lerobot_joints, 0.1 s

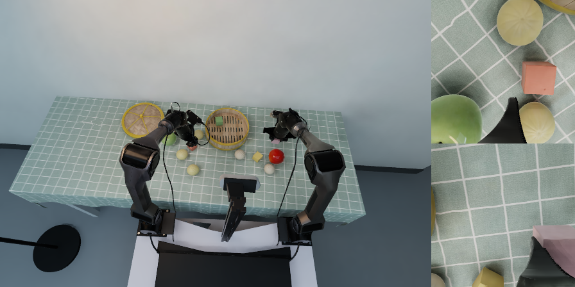R joints 12 110 -76 -5 52 26, 392 -224 80, 17 -3 -99, -16 -99 0, 31. L joints -16 103 -69 -5 51 28, 354 187 88, 13 -10 -99, -66 -75 -1, 59. Camera -168 43 1024, 48 2 -88, 6 -100 1
{"right_j1.pos": 11.9, "right_j2.pos": 110.3, "right_j3.pos": -76.3, "right_j4.pos": -5.5, "right_j5.pos": 52.2, "right_j6.pos": 25.7, "right_grip.pos": 32, "left_j1.pos": -16.2, "left_j2.pos": 102.8, "left_j3.pos": -69.2, "left_j4.pos": -5.0, "left_j5.pos": 50.7, "left_j6.pos": 28.4, "left_grip.pos": 60}

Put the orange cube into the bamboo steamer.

{"right_j1.pos": 12.5, "right_j2.pos": 109.7, "right_j3.pos": -76.7, "right_j4.pos": -5.3, "right_j5.pos": 52.5, "right_j6.pos": 25.3, "right_grip.pos": 27, "left_j1.pos": -16.5, "left_j2.pos": 103.5, "left_j3.pos": -68.8, "left_j4.pos": -5.0, "left_j5.pos": 49.4, "left_j6.pos": 28.2, "left_grip.pos": 61}
